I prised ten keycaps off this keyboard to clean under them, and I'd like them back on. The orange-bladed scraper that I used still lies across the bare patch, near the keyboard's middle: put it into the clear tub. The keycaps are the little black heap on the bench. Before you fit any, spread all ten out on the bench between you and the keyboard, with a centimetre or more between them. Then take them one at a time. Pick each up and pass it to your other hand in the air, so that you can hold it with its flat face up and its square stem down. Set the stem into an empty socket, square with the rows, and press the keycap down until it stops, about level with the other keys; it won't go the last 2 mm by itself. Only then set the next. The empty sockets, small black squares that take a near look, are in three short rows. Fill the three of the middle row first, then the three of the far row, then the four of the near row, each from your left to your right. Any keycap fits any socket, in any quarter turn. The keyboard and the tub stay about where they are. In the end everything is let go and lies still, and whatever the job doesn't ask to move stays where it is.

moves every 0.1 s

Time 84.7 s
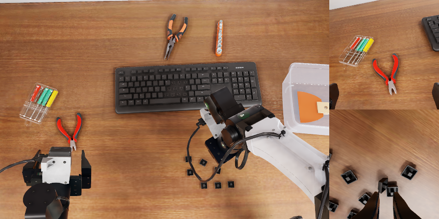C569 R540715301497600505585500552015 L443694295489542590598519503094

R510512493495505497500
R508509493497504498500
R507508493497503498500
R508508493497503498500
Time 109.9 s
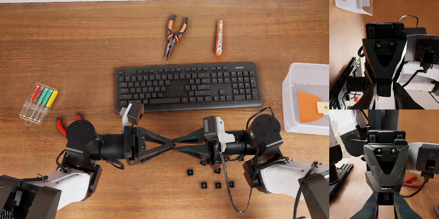C569 R507678294400501497497502600016 L507678295600501503501400501019

L500500500499500500494
L500501500499500500494
L500500500500500500494
L500500500500500500495
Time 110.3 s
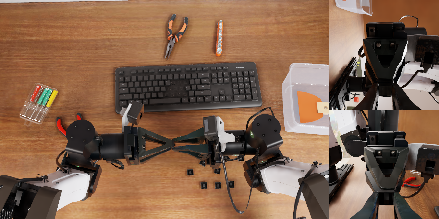C569 R507678294400501497497501600016 L507678295600501503501400501015

L500500500500500500495
L500500500500500500507
hold
hold
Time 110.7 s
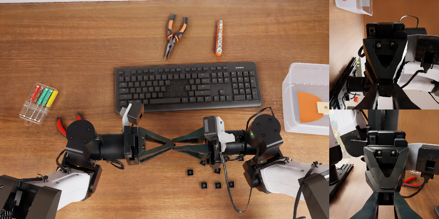C569 R507678294400501497497501600016 L507678295600501503501400501015

hold
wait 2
R500501500500500500514
R500501500500500500511
R500501500500500500505
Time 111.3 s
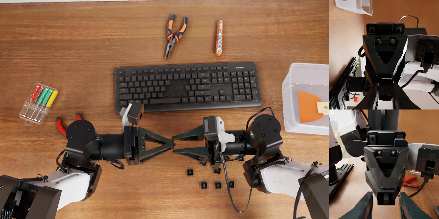C569 R507678294400501497497501600028 L507678295600501503501400501015

hold
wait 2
R507503500500500498500 L494503503500500503500
R515505500500500496500 L488505507500500507500
R515506498503500490500 L490503515506500512500
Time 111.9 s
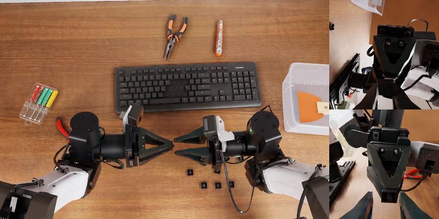C569 R509683294400507497498514599027 L506683296599510503509402519015

R512503497510499486500 L493497522516501516500
R507498498522497485500 L497497528523502518500
R505498505529497484500 L497501533527502520500
R504504507527498482500 L497507535524502522500
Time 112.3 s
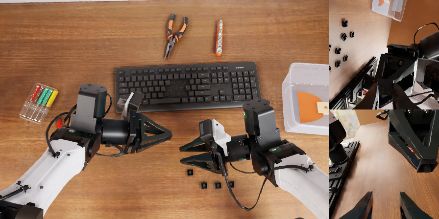C569 R511687290403525494499520598027 L506684302596528501527405517015

R504508508524498480500 L497515535518502524500
R504510506519498479500 L498517533514502525500
R504512506516498478500 L499518532512502525500
R505513506514499478500 L498518532509502526500
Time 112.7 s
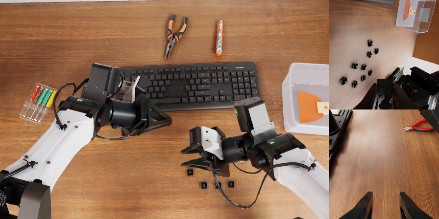C569 R512693289414551495498507600027 L506689313584554503554416508015

R505513506512500477500 L497519531507501526500
R506513505510500477500 L497519532506501526500
R506512505509501476500 L496519531505500526500
R507513506508501476500 L496520531505500526500
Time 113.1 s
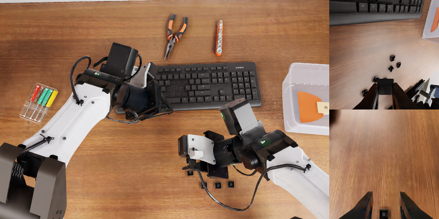C569 R514699288430571496496501600027 L507694322567574503574433506015

R507514506507502476500 L495520531504500527500
R508516506506503476500 L494520531503500527500
R508517505505504475500 L493520531503500527500
R509516505505504475500 L493519531503499527500
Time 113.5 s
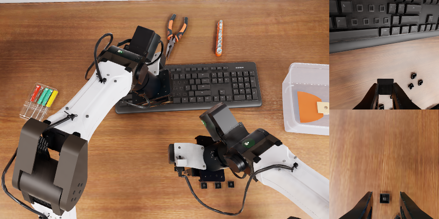C569 R515704287448586498494498600027 L507699330548588503588452505015

R509515506505504475500 L493519531503499527500
R509515506505505476500 L493519531503499527500
R508515506505505476500 L492519531502498528500
R508514506505505476500 L491519529502498528500
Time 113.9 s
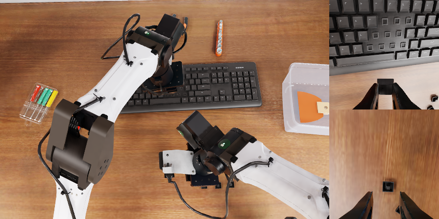C569 R517711286473596500493498600027 L508704339522597503597478503015

R507511507505505478500 L491518527503498525500
R505506508505505484500 L491514520503498519500
R504506508504504490500 L491513513502498512500
R503507506502503494500 L492513508502498507500
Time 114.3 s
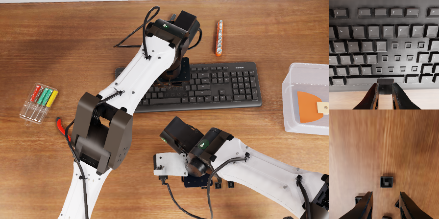C569 R519716286493600504494496600027 L507709346502600506600498503015

R502508504500503496500 L493513505501498505500
R501507502499502497500 L494514502499498504500
R499507502 L495517501499499503500
R498507503499501499500 L496518501
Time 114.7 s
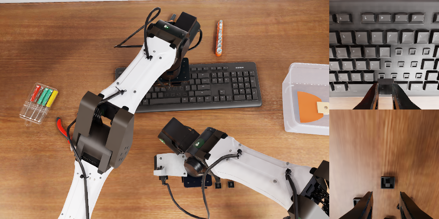C569 R520719286497600502495498600027 L507711348500600508600499504015

R499507502 L496517500498499502500
R499506501499501499500 L494519496497499503500
R499502502 L493518495496499503500
L493516495496499503500
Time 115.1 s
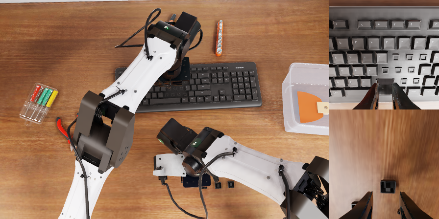C569 R520721286499600501495499600027 L508712349501600509600499504015

L493515494496499504500
R499500502 L493515494496499504500
R499500502 L493513495497499503500
R499500502 L493512495497499503500
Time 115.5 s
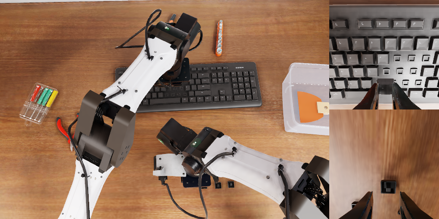C569 R520721286499600501495499600027 L507713348500600508600499504015

R499499502 L494511495497499503500
R499499502 L495508496498499502500
R499499502 L496505497
R499499501 L498502499
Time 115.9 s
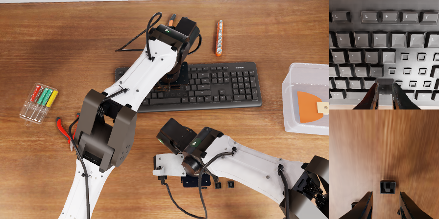C569 R520721287499600501495499600027 L506716347498600505600502504015

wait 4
L502501502
L504503504501501499500
L506505505502501498500
L507504506503501497500
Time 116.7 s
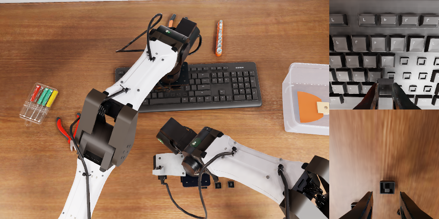C569 R520721287499600501495499600027 L506717347498600506600502505015

L506502503
L503502499
L503500498
L503500498
L503500499
L503500498
L503500498
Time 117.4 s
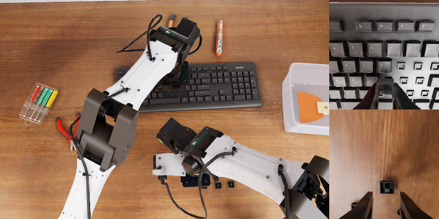C569 R520721287499600501495499600027 L507718348499600508600501505015

L503500498
L503498499
L503498500
L503498500
L502498500
L502498500
L503498500
L504498500
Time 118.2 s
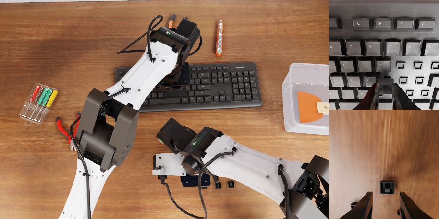C569 R520721287499600501495499600027 L507718348499600507600501504015

L504498500
L502498501
L501501501
L500503501500500500500
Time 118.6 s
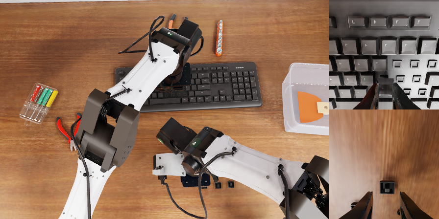C569 R520721287499600501495499600027 L508718348499600508600500504015

L499504500
L499504499
L499504499
L499503499
L499503499
L499503499
L499503499
L499503499
L499503499
L499503499
L499503499
L499502500
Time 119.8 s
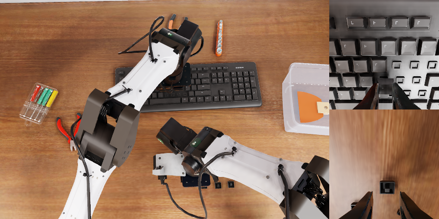C569 R520721287499600501495499600027 L508719348500600508600500504015

L499502500
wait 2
L499500501500500501500
L497500501
L498499501
L498499501
L498502501500500502500
L498504500
L498504500
L498504500
L498504500
L498504500
L498504500
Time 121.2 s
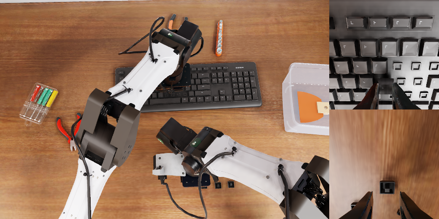C569 R520721287499600501495499600027 L508719348499600508600501504015

L498503500
L499502499
L499502499
hold
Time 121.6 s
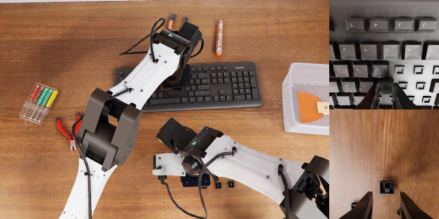C569 R520721287499600501495499600027 L508721348498600508600502504015

hold
hold
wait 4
L501491502501500499514
L503483505503500498500
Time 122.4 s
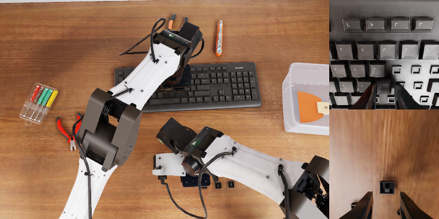C569 R520721287499600501495499600027 L508720348498600507600502503023

L503478507504500497496
L502472509506500496494
L504466512508500495500
L506461512509500494500
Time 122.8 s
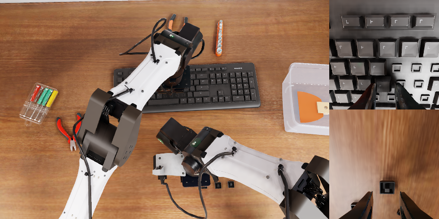C569 R520721287499600501495499600027 L507720347496600506600504503020

L506458512509500493500
L506455512510500493500
L506455512510500493500
L505458512509500493500
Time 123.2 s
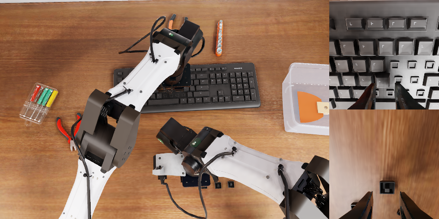C569 R520721287499600501495499600027 L508718348497600508600503503020

L505466510507500494495
L504471509506500495495
L504477508505500495494
L504483508504500496494
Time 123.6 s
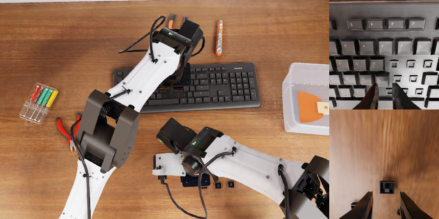C569 R520721287499600501495499600027 L508717348497600509600502503014

L502490506502500497494
L502496505501500498495
L502501504500500498495
L501504504500500498495
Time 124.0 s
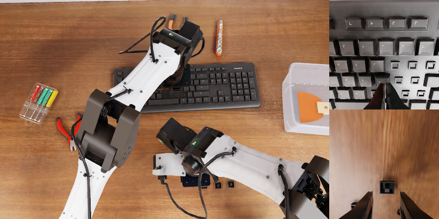C569 R520721287499600501495499600027 L508719347497600507600503503002

L501501504
R500504501500501499500 L501499504500500498500
R500507501 L501500504
R501509501499501498500 L501502504
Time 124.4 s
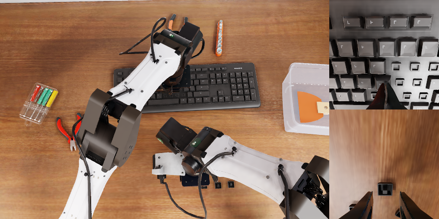C569 R519721287498600502495498600027 L508720347496600507600503503000

R503511500498501497500 L501503504
R503513499497501496500 L501504503499500499500
R502513499498500497500 L501505503
R501512500498500497500 L501506503
